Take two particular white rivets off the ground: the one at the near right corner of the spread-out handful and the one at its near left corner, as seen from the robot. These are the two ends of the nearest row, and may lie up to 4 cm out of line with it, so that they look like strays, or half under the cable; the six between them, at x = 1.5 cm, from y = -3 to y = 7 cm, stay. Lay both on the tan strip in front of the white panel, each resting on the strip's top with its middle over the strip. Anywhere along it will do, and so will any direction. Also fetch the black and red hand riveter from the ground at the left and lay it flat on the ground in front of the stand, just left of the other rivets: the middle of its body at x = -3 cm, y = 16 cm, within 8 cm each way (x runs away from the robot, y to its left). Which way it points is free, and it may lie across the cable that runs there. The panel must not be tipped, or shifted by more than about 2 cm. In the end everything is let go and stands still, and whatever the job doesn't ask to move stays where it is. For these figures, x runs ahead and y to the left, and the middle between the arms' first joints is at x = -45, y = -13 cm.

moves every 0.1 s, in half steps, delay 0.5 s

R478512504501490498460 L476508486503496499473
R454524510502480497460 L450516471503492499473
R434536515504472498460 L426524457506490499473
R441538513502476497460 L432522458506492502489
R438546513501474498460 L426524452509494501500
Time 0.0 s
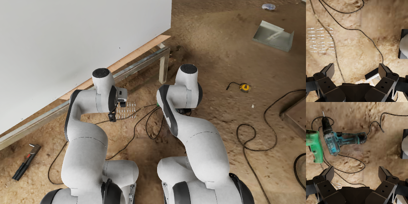C558 R536728378498600500501500400085e541644259 L449730372500600497506497400085e456644256

R437550515501472498467 L426526449509494504500
R427554518501468498477 L417528444509492504500
R439548514498474499492 L435524453508494503500
R435548514497474501500 L433526452509494501500
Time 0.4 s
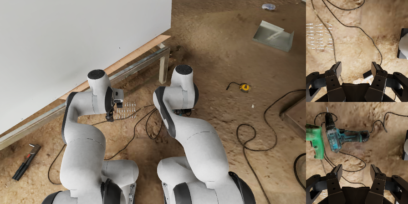C558 R530729379500600502508502400049e541644260 L443731370501600497510497401058e457644255

R434550515497472501500 L432528451509494504500
R424552519500468500500 L421530446509494504500
R438546513499474502500 L437526454508496503500
R435548514497474501500 L435526453508494503500
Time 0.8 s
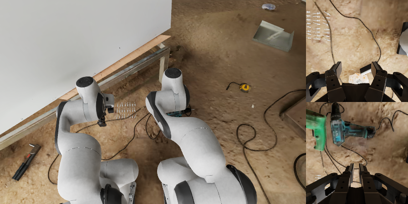C558 R522734381502600505521504402012e542642263 L433734364501600499516499401058e459647250

R432550514498472499500 L432526454509494504500
R424552519500468500500 L424530448509492504500
R437544515498474499500 L440526457508496503500
R434546515498474499500 L439526454508496503500
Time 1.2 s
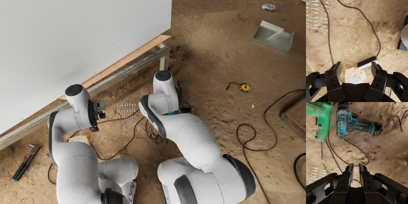C558 R512739383503600506536505407012e542640269 L421737358502600502522502402058e462650246

R432546519498472499500 L435528453508494503500
R424548523499468497500 L426530449508492503500
R438542520498474499500 L442526458508496503500
R437544522499472497500 L438528456506496502500
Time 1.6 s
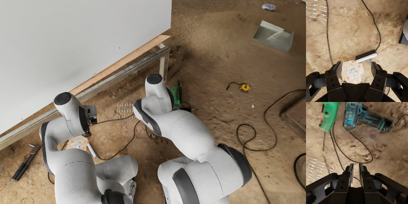C558 R504744384503600508546506411012e541638275 L413740353501600505526505404058e465651245

R435546524501470496500 L434532455505494503500
R429550526502466494500 L424536451505492503500
R442542521499472494500 L438534460503494502500e490488515
R438546523499472494500 L434536458502494501500e484482520
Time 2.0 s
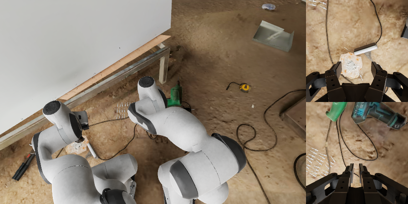C558 R495749386503599510557507418012e539637281 L403743347501600509531508405058e468651245

R434548525502470494500 L430536457502494501500
R428550528502466494500 L419536452502494501500
R439546522501472496500 L430528457
R437548522501472496500 L425528454499494502500
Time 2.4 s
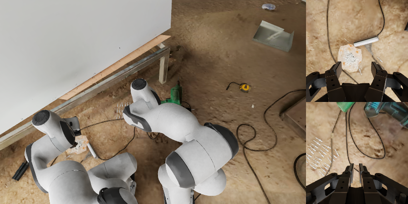C558 R486753388502599512567507426012e536636289 L393745341500599513536512408058e469651245

R435550524502470494500 L419530452498494503500
R427554525502466494500 L410534448498492503500
R439546522501472496500 L427530455496494502500
R437552522501472496500 L424532451497494501500
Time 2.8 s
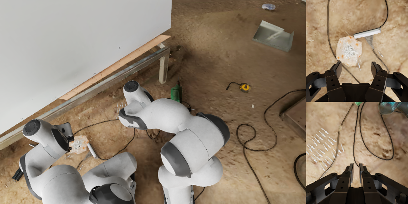C558 R477758390503599513576507435012e532636297 L385749336500599517541516410058e467650247

R435556524501470496500 L422532452497494501500
R430560525502466497500 L414534449499492502500
R440552520501474498500 L431528460
R439558522501474496500 L430528464500494500500
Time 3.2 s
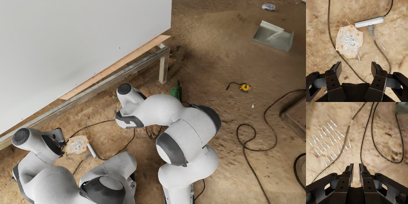C558 R469763392503599516584506446012e528636306 L375751331498598519545518413058e464647251

R440562524501472496500 L427528465501494498500
R433566527502468497500 L417532463504492498500
R444558522501474498500 L432528468
R444564522502474497500 L428530463500494500500
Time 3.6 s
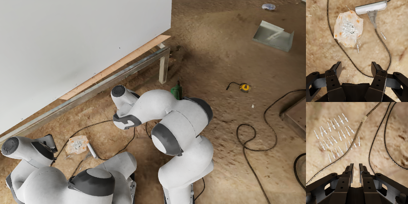C558 R461768394502598518591505458012e525639314 L364755323497598520550519415058e458644255

R444568525502472497500 L425528464500494500500
R440572527503468495500 L417530458503492499500
R450564524502476497500 L432526465500494500500
R451568525502474497500 L428526460497492501500
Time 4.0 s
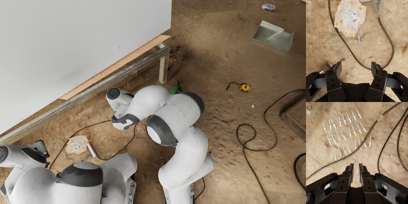C558 R452775396502598519596504472012e520642324 L353758317496597523554522419058e451642259

R450572527504472498500 L425526461497492501500
R449576528504468498500 L420526458500492500500e429506536
R456568526502474497500 L431522463499494502500e441508523
R469552520501482498500 L438516467499494502500
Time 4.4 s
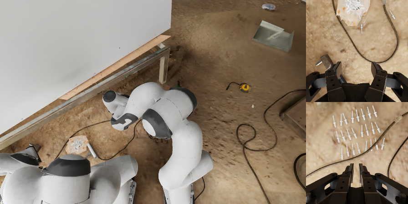C558 R446782398501598521599503483012e516646331 L345761312495596526558524422058e443641263

R480534518501488498500 L446510476
R490520515503490499500 L454510478502496501500
R494512513503492499500 L461510483
R496510509503494499500 L467510487504498501500
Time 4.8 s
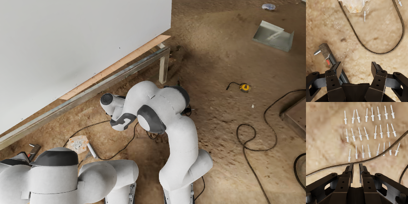C558 R440789400500598522600502495012e511652337 L335765307495596527562524425058e435641267

R495512507503494499500 L473510494
R497512505 L476510496507500500500
R495512504 L478512497506500499500
R496508502 L478512497506500499500
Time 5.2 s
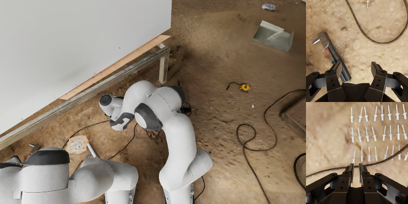C558 R437793401499598522600501499012e509655341 L327767302493596525564524427058e428643268

R496504502 L478512497
L483512500
L488510504
L494508505
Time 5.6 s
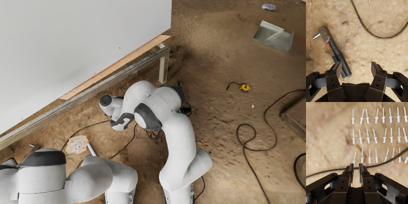C558 R437794402499597523600501501012e508656341 L324767300492596526566524429058e426644267

L495508507
L497508505
L497506505
L498504503
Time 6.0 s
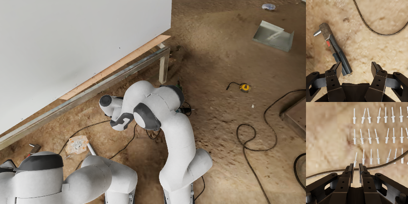C558 R436795402499597523600501502012e508657342 L321768298492596527566526429058e424645265

hold
hold
hold
hold
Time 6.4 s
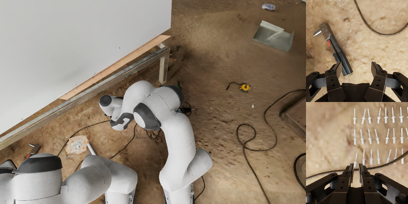C558 R436795403499597523600501502012e508657342 L321769299492596527565526429058e424646264

hold
hold
hold
hold
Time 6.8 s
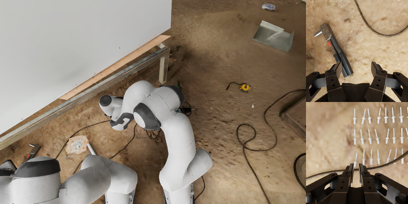C558 R436795403499597523600501502012e508657342 L320769299493596529566526429058e423647262

hold
hold
hold
hold
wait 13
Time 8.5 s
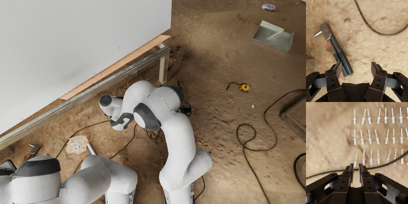C558 R436795403499597523600501502012e508656342 L320769299493596528565526429058e423647263

R498506513
R494510523499502502500
R494510523
R493518529
R491526530
R490530529497502501500
R489536527
R487540523494502501500
R486538520
R488534518
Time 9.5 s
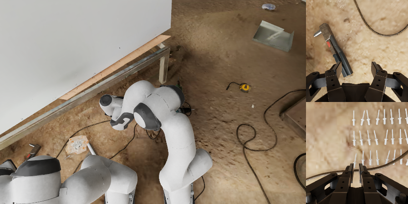C558 R437794403499597523600501501012e508656342 L321769299493596528566525429058e423647263

R488530518
R489526517
R490524518
R490524518
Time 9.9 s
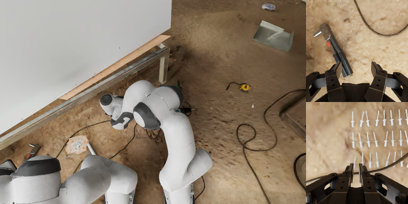C558 R437796405499597523600501501012e507657343 L321769299493596528566525429058e423647263

R490526518
R489526517
R490526515
R491524513
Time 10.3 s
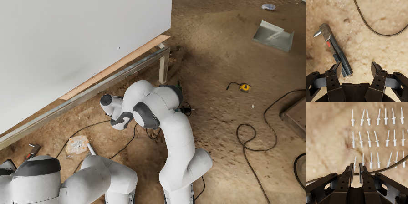C558 R437797405499597522600501500012e507659344 L321769299493596528566525429058e423647263

R492520512
R492518512497500501500
R490516510
R490514510
R492514509
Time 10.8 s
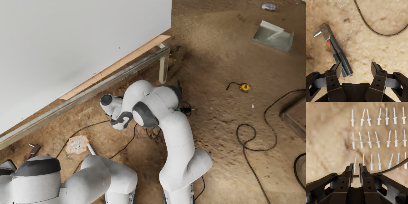C558 R437799405499598522600501500012e506660345 L321769299493596528566525429058e423647263

R492512509
R493512507
R495510507
R498506503
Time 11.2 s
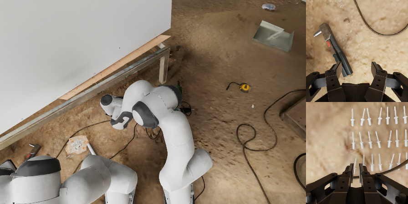C558 R437800406499598521600501500012e506660345 L321769299493596528566525429058e423647263

hold
hold
hold
R501498496
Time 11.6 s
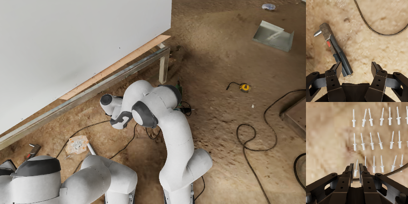C558 R436801407499598521600501500012e505662346 L321769299493596528566526429058e423647263

R501498496
R501498496
R501498496
R502498497
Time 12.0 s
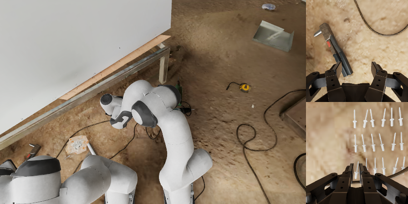C558 R435802407499598521600501500012e505662347 L321769299493596528566526429058e423647263

R502498497
hold
hold
hold
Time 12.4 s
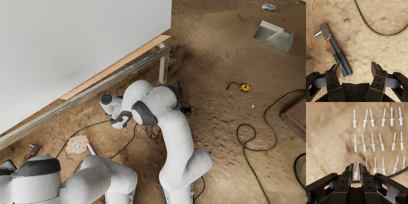C558 R435802407499598520600501500012e505662347 L321769299493596528566526429058e423647263

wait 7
R501500498
hold
R501502498
hold
hold
hold
hold
R501504498
R501504498
R501506498
R501506498
R501506498
R501506498
R501506498
R501506498
R501506498
R501506498
R501506498
R501506498
R501506498500500500488
R501508498500500500488
R501508498500500500488
R494508498
R494506498
R494506498
R495500507
R495494514501502503496
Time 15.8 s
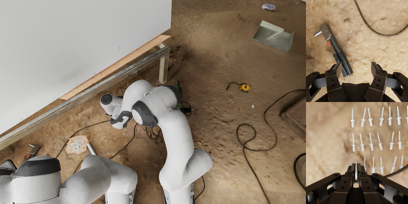C558 R436802407500598520600500500004e505662347 L321769299493596528566526429058e423647263

R502466511
R506438509502498504496
R534404492507490505496
R561376474511480505496
R582352461514472507496
R568378464511478505496
R571374464514476505496
R559364475515472506496
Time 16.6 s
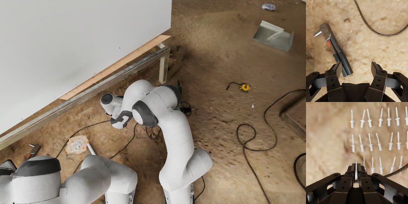C558 R437800407499598521600501500004e507660346 L321769299493596528566526429058e423647263

R549348485517466507496
R542330502519464508496
R537320513521466505496
R527316521523466506496
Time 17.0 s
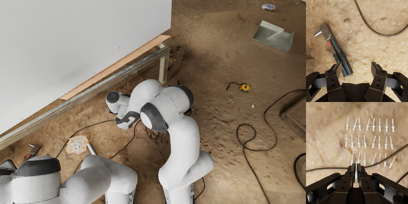C558 R446785404495597525599503511004e516649335 L321769299493596528566526429058e423647263

R519318522522466503496
R511322522521466502496
R507324522519466504496
R501324523517466504496
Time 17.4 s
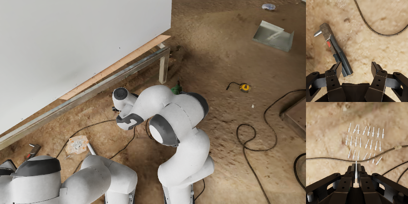C558 R452766402487595528596506527004e524640319 L321769299493596528566526429058e423647263

R496322524515466506496
R486326534514466507496
R479332541513466506496
R461356561511468505496
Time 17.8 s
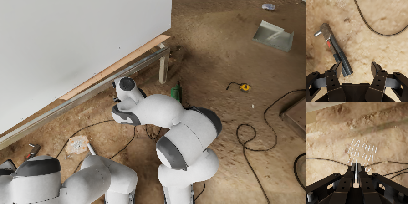C558 R456742406479591535590504543004e530636301 L321769299493596528566526429058e423647263

R444378578509472504496
R430420585507478505496
R423456588502484504496
R424482584499488504496
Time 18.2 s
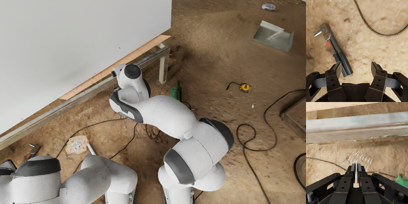C558 R457716411471587539581501558004e535635292 L321769299493596528566526429058e423647263

R438494567498490503496
R447494556499492502496
R453488548501494503496
R457484541502494501496
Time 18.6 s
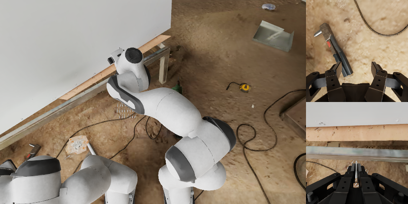C558 R453702419466585541576498565004e536635294 L321769299493596528566526429058e423647263

R461482536502494501496
R465482534
R469484532
R470484530
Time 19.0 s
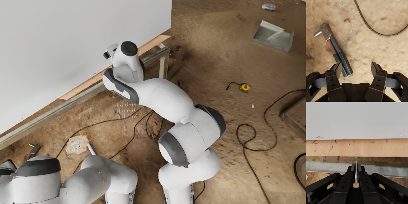C558 R446704428465585539574500567004e531636305 L321769299493596528566526429058e423647263

R470484530
R471484529
R475484526
R478484521
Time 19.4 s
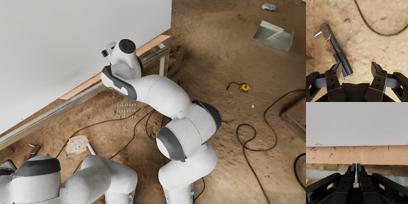C558 R443704430464585538574501568004e529637308 L321769299493596528566526429058e423647263

R483482518
R484480516
R485480514
R485480514
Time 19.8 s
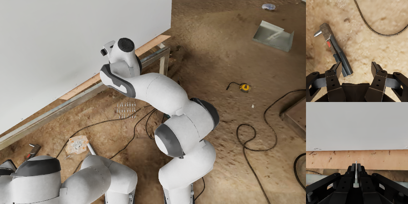C558 R441704433463585538573502568004e528637311 L321769299493596528566526429058e423647263

R488484511
R490490508
R494498505
hold
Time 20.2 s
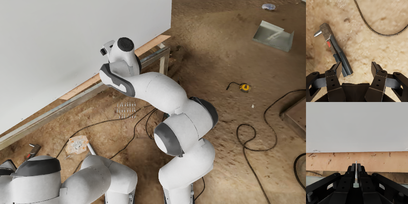C558 R441704433463585538573502568004e528637312 L321769299493596528566526429058e423647263

hold
hold
R504498498
R502498497
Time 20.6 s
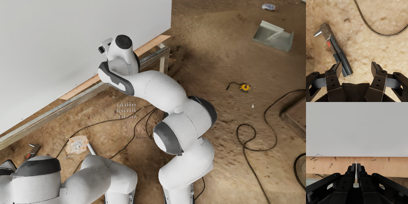C558 R439702435463585538572500569004e527638313 L321769299493596528566526429058e423647263

R502498497
R502498497
R502498497
R502498497
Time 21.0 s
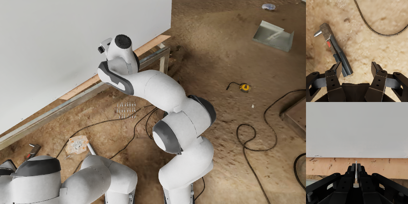C558 R439702435463585538572500569004e527638314 L321769299493596528566526429058e423647263

R502498497
R502498497
R502498497
R502498497
R502498497
R502498497
R502498497
R502498497
R502500497
R504502498
R504502498
R502504497
R494510505
R485516514496500499496
R484520516
R482522519
R481524521
R481524521
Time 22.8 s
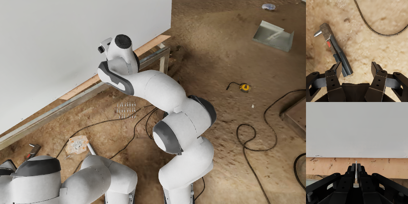C558 R439702435463585538572500569004e527638314 L321769299493596528566526429058e423647263

R482518519
R482512519
R482508519
R482506519
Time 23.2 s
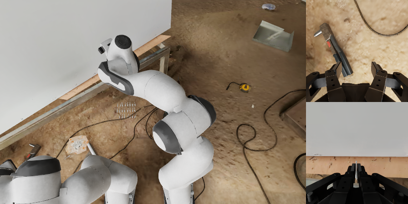C558 R439704435464585537572500569004e527638314 L321769299493596528566526429058e423647263

R482506519
R482504519
R486502517502500501520
R491500513502500501520
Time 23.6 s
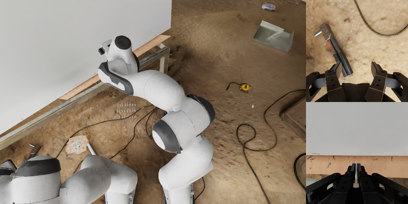C558 R439706435464586536572501569004e526638315 L321769299493596528566526429058e423647263

R495498507500500500520
R499498502500500500509
R513472485
R526448469
R528448466
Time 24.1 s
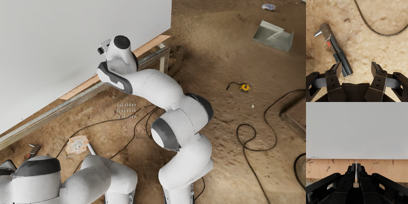C558 R437706437464586537572501569009e525639317 L321769299493596528566526429058e423647263

R548456441498500499488
R566472421497500498488
R581486405496500499489
R578496410
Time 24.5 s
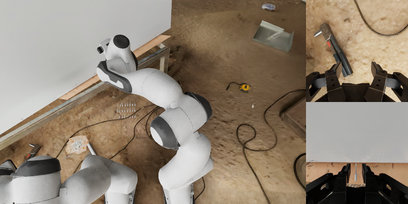C558 R436706438463585537572501569023e525639318 L321769299493596528566526429058e423647263

R583512407494504501500
R583526404494506501500
R585538400494510501500
R571532417496510502500
